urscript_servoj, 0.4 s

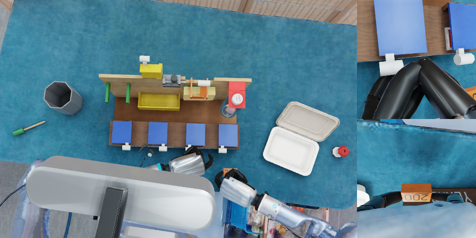R joints 30 -75 -11 -77 -134 71 -51, 252 -208 78, 44 6 -90, -13 99 1, 44, tips -18 90 122, -34 122 144, -35 76 91, -47 74 74, -60 69 60. L joints -47 -115 -8 -78 100 50 71, 299 -95 83, 41 -30 -86, 2 -94 34, 59, tips 12 86 130, 30 131 150, 31 83 91, 43 85 73, 56 79 58. Camera 228 -37 1107, 17 3 -98, 16 -99 0
servoj([0.5154, -1.3022, -0.1859, -1.3428, -2.3373, 1.2404, -0.8858]) # right
rq_move(146) # right
set_thumb([-0.018, 0.090, 0.122]) # right
set_index([-0.034, 0.122, 0.144]) # right
set_middle([-0.035, 0.076, 0.091]) # right
set_ring([-0.047, 0.074, 0.074]) # right
set_little([-0.060, 0.069, 0.060]) # right
servoj([-0.8156, -2.0077, -0.1387, -1.3612, 1.7517, 0.8707, 1.2463]) # left
rq_move(108) # left
set_thumb([0.012, 0.086, 0.130]) # left
set_index([0.030, 0.131, 0.150]) # left
set_middle([0.031, 0.083, 0.091]) # left
set_ring([0.043, 0.085, 0.073]) # left
set_little([0.056, 0.079, 0.058]) # left

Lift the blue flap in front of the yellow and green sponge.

servoj([0.5361, -1.2728, -0.1857, -1.3111, -2.3389, 1.2811, -0.8393]) # right
rq_move(187) # right
servoj([-0.8372, -1.8706, -0.2361, -1.5919, 1.6329, 0.7639, 1.3757]) # left
rq_move(95) # left
set_thumb([0.012, 0.087, 0.130]) # left
set_index([0.030, 0.130, 0.150]) # left
